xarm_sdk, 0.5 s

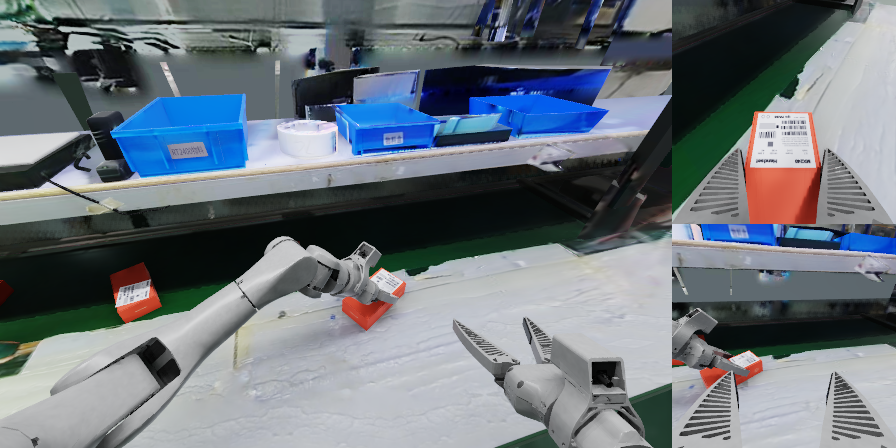R 348 -263 218, 93 0 -36, 1 -100 3, 119. L 582 -104 47, 48 -50 -72, -71 -70 1, 104. Base. Camera 53 27 657, 81 -1 -58, -1 -100 0
right.set_servo_cartesian([347.9, -263.4, 217.5, 175.8, -68.6, 4.6])
right.set_gripper_position(843)
left.set_servo_cartesian([581.6, -103.7, 46.8, 179.4, -43.9, -44.8])
left.set_gripper_position(737)
base.move(0.0, 0.0, 0.0)

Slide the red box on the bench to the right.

right.set_servo_cartesian([348.0, -263.4, 217.7, 175.7, -68.6, 4.6])
left.set_servo_cartesian([583.7, -100.1, 45.2, 179.7, -43.7, -44.7])
left.set_gripper_position(454)
base.move(-0.1, 0.0, 0.0)
